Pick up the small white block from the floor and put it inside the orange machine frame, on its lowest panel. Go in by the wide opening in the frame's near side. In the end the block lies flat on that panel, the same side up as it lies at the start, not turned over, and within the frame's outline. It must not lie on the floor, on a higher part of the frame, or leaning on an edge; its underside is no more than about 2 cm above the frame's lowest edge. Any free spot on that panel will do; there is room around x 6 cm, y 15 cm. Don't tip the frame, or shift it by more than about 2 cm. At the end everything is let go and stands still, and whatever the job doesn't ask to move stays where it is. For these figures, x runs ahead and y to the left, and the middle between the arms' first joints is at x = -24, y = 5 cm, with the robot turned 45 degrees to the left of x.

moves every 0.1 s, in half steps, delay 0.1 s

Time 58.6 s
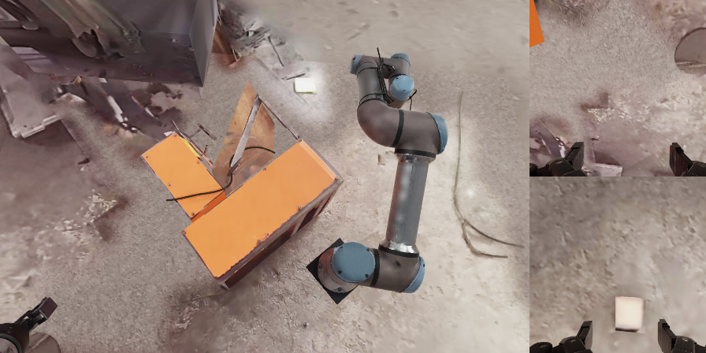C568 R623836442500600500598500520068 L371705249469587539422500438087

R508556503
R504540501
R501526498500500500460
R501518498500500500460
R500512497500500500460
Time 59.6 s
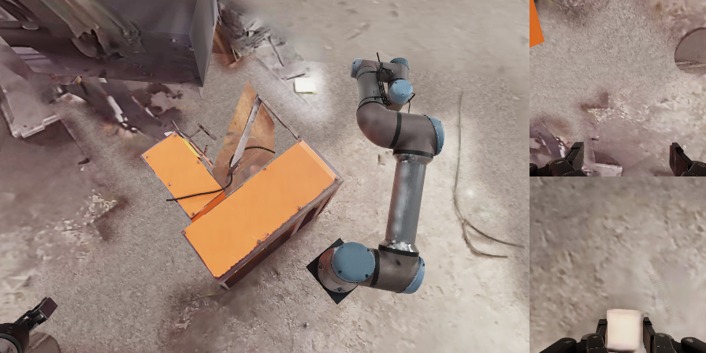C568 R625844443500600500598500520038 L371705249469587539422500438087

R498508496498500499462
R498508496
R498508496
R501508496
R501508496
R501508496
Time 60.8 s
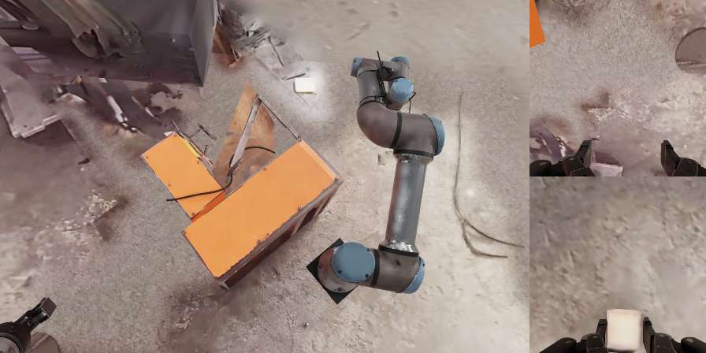C568 R625840443500600500598500520038 L372705250469587540421501438070

R468306482495504497490 L561506528
R455278473495504494490 L576508534505506503500
R444262465495506494490 L589508541506506502500
R432254454496506492490 L598510542508508503500
R425252447494506491490 L601510545509510504500
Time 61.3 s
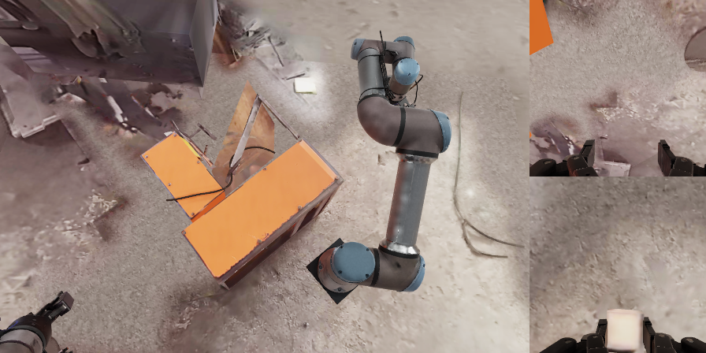C568 R620811440503600498598498519038 L381706255469585542420501440067

R415256437494506491490 L604510544509510504500
R408260430494506491490 L604512544509512504500
R397266420496506492490 L604512544511512505500
R390272412499506492490 L603512541511512505500
R381280405499506492490 L603512541511512505500
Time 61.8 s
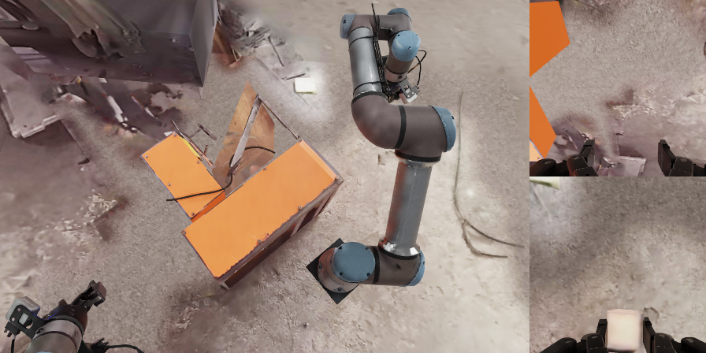C568 R607774432507600495599494515038 L397707261470583548417502445067

R374288398500506493490 L603512541513512506500
R363298388502506494490 L608512542513514506500
R355308383503504495490 L610514542513514506500
R348322372505504496490 L616516543514516508500
R342332366505502496490 L622516545514516508500
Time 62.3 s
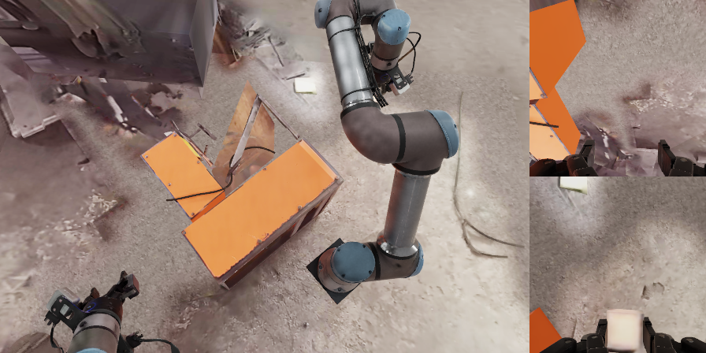C568 R587742417510599496599490512038 L413709268471579554413502450067

R335350356507502497490 L633518548517518507500
R332362346507502500490 L642520549517518507500
R327382336508500503490 L649522549519520508500
R327400326508500506490 L653524547519520508500
R327426316507498510490 L656526547517520510500
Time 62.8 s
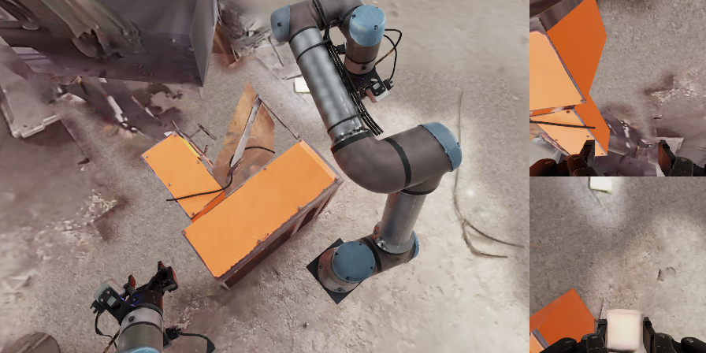C568 R562719395511599500599489511038 L433712275473573563409503459067

R327450308506496512490 L657526545517520510500
R329486302502492514490 L657528545516518509500
R331516299501490516490 L658528544517518507500
R343564307498488513490 L656530542515516506500
R352602314496484512490 L656530540515516506500
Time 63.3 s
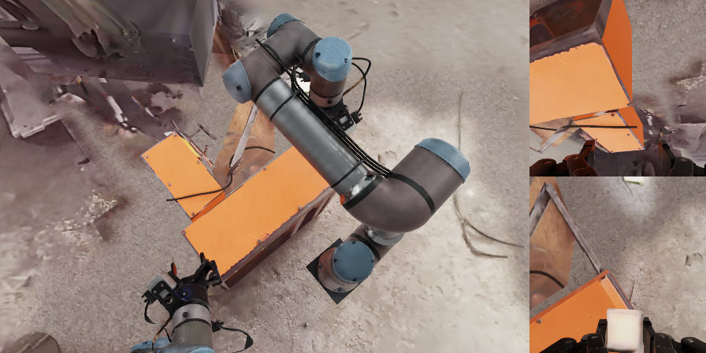C568 R532713364504600503599496514038 L458716283477565573405501469067

R378636340494484508490 L644528536513514506500
R398658364494484505490 L632528532511512505500
R427658399493486503490 L612524526507510505500
R450652425494488501490 L594522523505506503500
R470628452497492500490 L570516515503504502500
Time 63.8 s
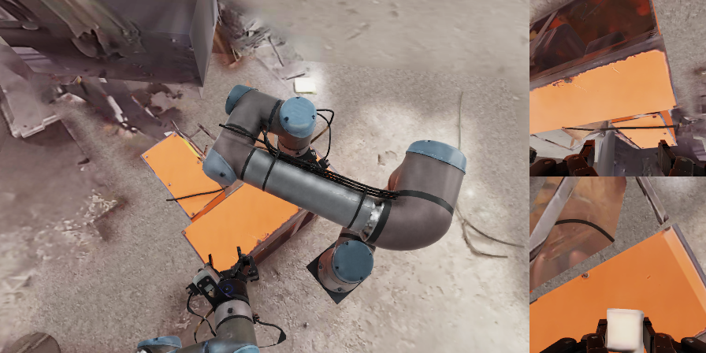C568 R517731344500600501598500521038 L477720287480560577403500475067

R484606471 L552512513
R492572484 L534506507
R496546492 L521502505
R498526496 L510500503
R500516497 L506500502
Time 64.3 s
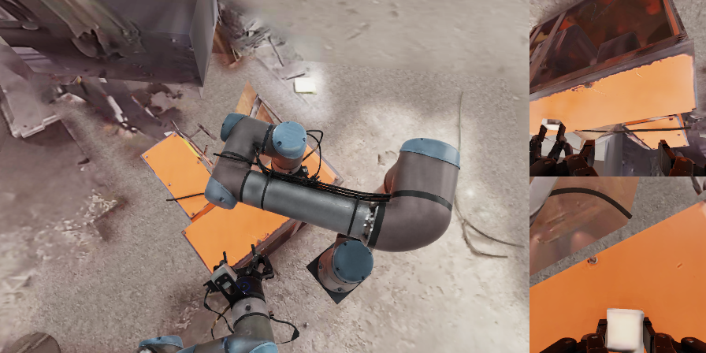C568 R514745340500600500597500524038 L484722289481559578403500476067

R501510498
R500506500
hold
hold
hold
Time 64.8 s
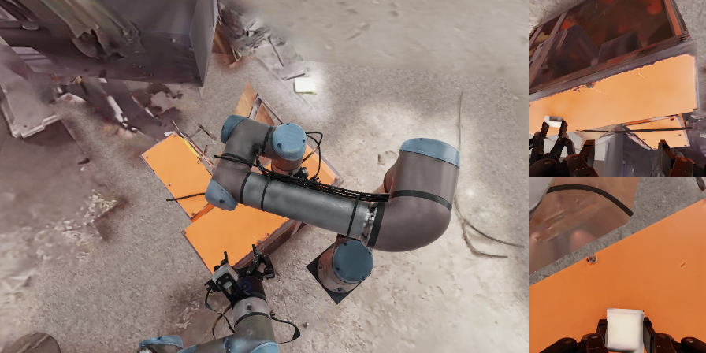C568 R514746339500600500597500524038 L485722289481559578403500476067

hold
R500502500500500500520
R500502500500500500520
R500500500500500500520 L505500506
R501500498500500500520 L511500515
R502474501500500500520 L528502540
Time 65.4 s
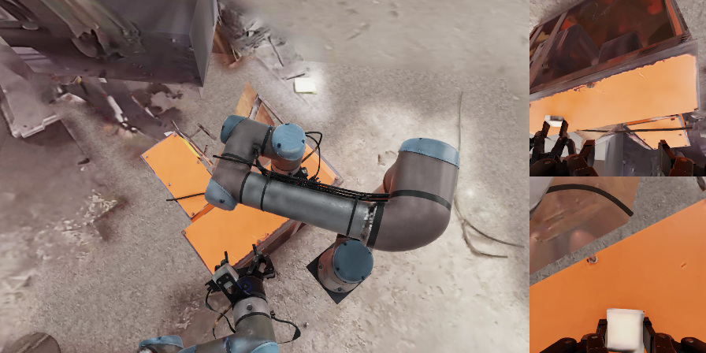C568 R514747339500600500597500524045 L485722290481559578403500476067

R504448505500500500506 L542506565
R511410525 L571514607
R519380546 L595524643
R538374588 L615538673
R553380626 L626550692
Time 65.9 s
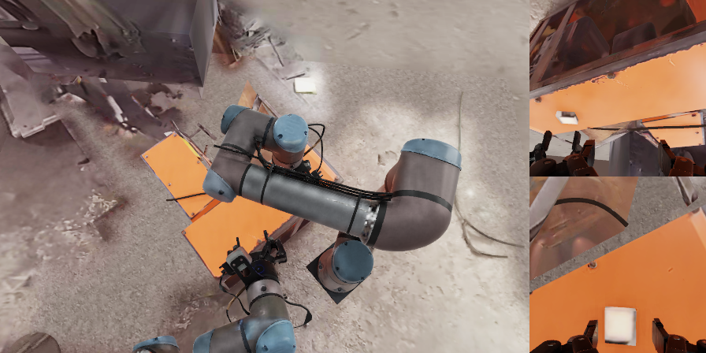C568 R515738342500600500597500524058 L494723301481559578403500476067

R569406659 L620558686
R579428679 L611562675
R576454672 L588556639
R573472660 L567546606
R557484627 L542532569
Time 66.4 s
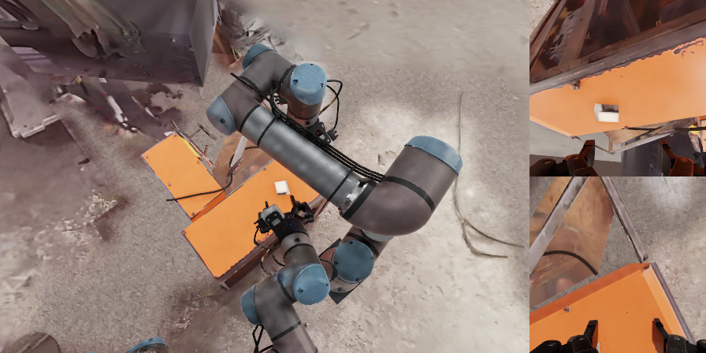C568 R524724365500600500597500524058 L511730327481559578403500476067

R545492596 L524520539
R529496562 L512512521
R516498536 L505506511
R509498519 L501504506
R504498508
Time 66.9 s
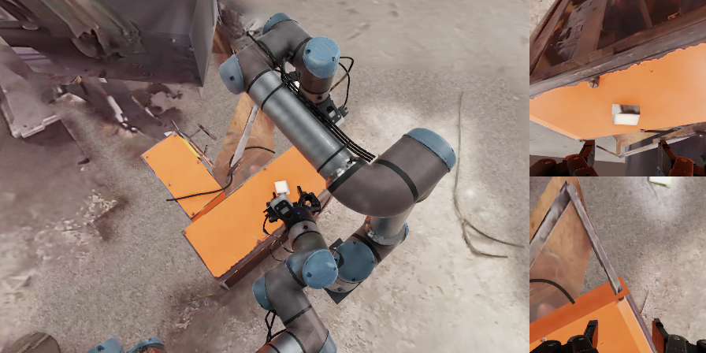C568 R530723378500600500597500524058 L515733333481559578403500476067

R502498504
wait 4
L498502506
L496506512
L493518524
L491530537
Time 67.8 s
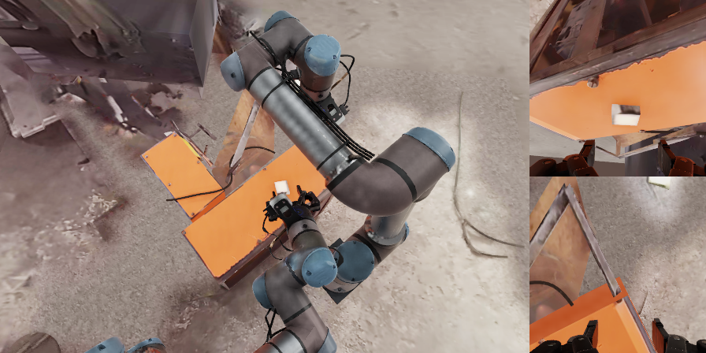C568 R530723379500600500597500524058 L515734334481559578403500476067

L488546541
L489560539
L491562530
L493562520
L496546512
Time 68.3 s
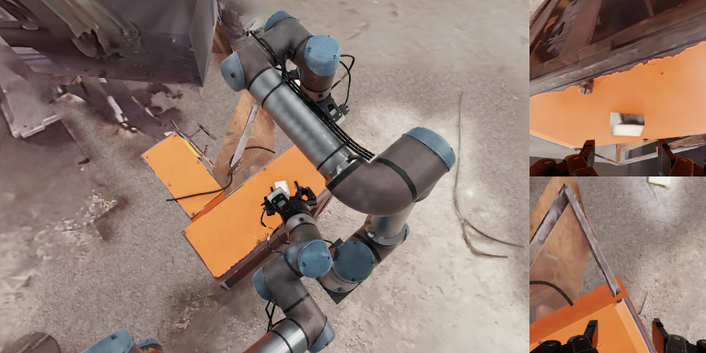C568 R530723379500600500597500524058 L514742340481559578403500476067

L498530506
L499518502502502501460
L500510500500502500460
L498506499500502500460
L498504499
